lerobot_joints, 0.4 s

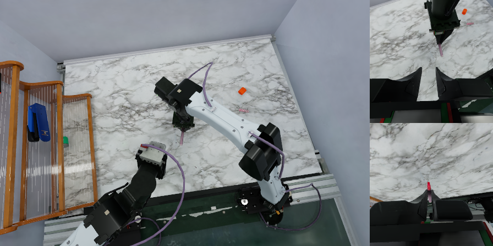R joints 39 129 118 -78 3 56, 313 -18 98, 2 -1 -100, -29 -96 1, 11. L joints -57 59 37 -10 -25 -16, 225 77 162, 77 -41 -49, -46 -89 2, 37. Camera 149 -1 766, 27 -4 -96, -16 -99 0
{"right_j1.pos": 39.1, "right_j2.pos": 128.7, "right_j3.pos": 117.6, "right_j4.pos": -77.7, "right_j5.pos": 3.0, "right_j6.pos": 56.0, "right_grip.pos": 13, "left_j1.pos": -57.4, "left_j2.pos": 59.0, "left_j3.pos": 36.8, "left_j4.pos": -10.2, "left_j5.pos": -24.7, "left_j6.pos": -16.0, "left_grip.pos": 44}

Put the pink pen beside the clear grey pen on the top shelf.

{"right_j1.pos": 39.1, "right_j2.pos": 128.7, "right_j3.pos": 117.6, "right_j4.pos": -77.7, "right_j5.pos": 3.0, "right_j6.pos": 56.0, "right_grip.pos": 0, "left_j1.pos": -67.3, "left_j2.pos": 67.7, "left_j3.pos": 35.7, "left_j4.pos": -0.3, "left_j5.pos": -34.3, "left_j6.pos": -23.7, "left_grip.pos": 44}
